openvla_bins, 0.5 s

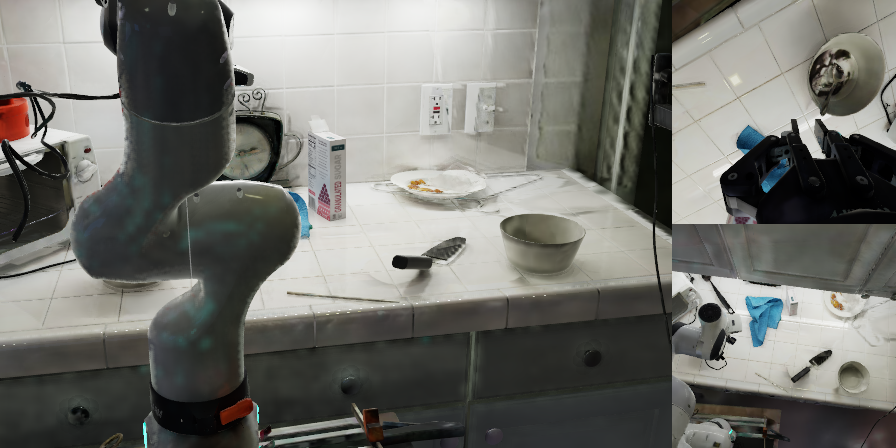R -236 -64 1308, -9 92 38, -96 -18 23, 27. Camera 572, -1 -93 -36

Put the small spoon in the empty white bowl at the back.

87 153 132 122 190 141 77
